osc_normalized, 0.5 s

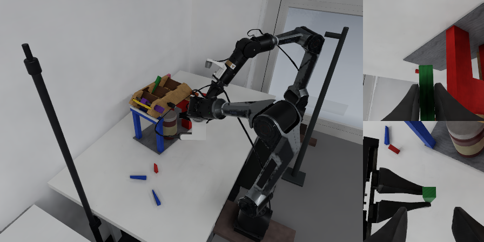R 280 31 236, 37 50 -78, 35 -86 -38, 38. L 290 77 165, 25 -67 -70, 91 42 -8, 11. Camera -27 787 775, 38 -68 -63, -87 -49 0

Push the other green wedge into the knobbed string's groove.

[0.074, 0.085, -0.130, 0.016, -0.019, 0.000, 0.16, -0.003, -0.004, 0.002, -0.001, 0.000, 0.000, 1.00]
